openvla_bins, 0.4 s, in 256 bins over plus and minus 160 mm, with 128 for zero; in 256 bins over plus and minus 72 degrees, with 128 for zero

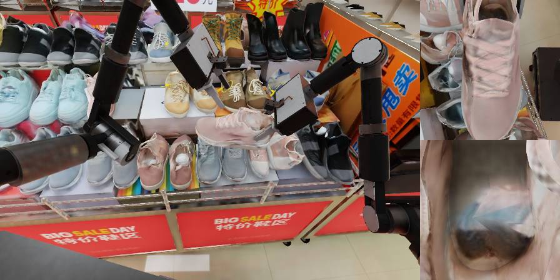R 145 -35 592, -57 48 67, 20 -71 68, 74. L 36 -124 536, 53 65 54, -20 72 -67, 82. Base. Head 13 47. Camera 638, 3 -68 -73

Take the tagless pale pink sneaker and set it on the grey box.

123 124 130 128 129 128 103 131 131 131 128 128 128 255 128 128 128 128 128
